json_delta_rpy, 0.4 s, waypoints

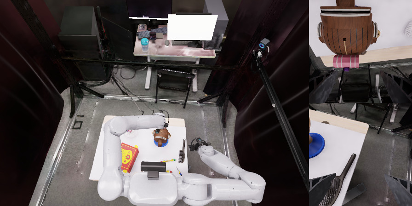R 368 -308 202, 57 13 -81, 26 -97 3, 78. L 496 -24 274, 34 -4 -94, 14 99 1, 68. Camera -105 -16 1518, 54 3 -84, 4 -100 -1

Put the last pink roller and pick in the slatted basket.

{"left": {"position": {"x": -0.8, "y": -26.6, "z": -7.9}, "rotation": {"roll": 0.0, "pitch": 0.0, "yaw": 0.1}}}
